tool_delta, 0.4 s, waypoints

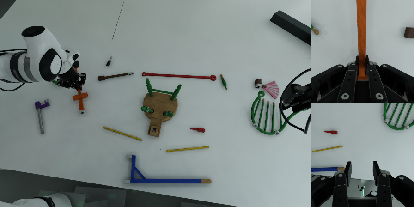R 399 442 211, -12 99 -1, 99 12 -12, 39. L -375 719 447, 3 100 1, 96 -3 27, 14. Camera 756, 1 89 45, 100 -1 0

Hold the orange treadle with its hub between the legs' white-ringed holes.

R526356507564480506501 L435609406444489493486
